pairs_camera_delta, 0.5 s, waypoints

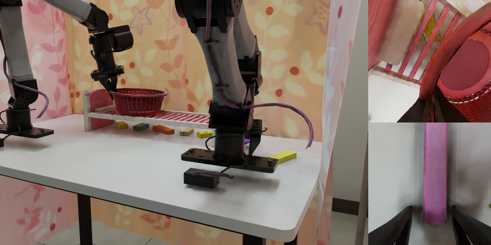R 135 82 865, 1 92 38, 98 7 -20, 49. L -232 -89 1143, 16 93 32, 98 -19 6, 3. Camera 269, 1 -98 -20

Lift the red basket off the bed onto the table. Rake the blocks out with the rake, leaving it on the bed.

R: position x=+6 y=+2 z=+4 rotation rx=+0.6 ry=+1.1 rz=-1.4 grip=-49 | L: position x=-6 y=-23 z=-17 rotation rx=-0.3 ry=+2.6 rz=+1.1 grip=-3
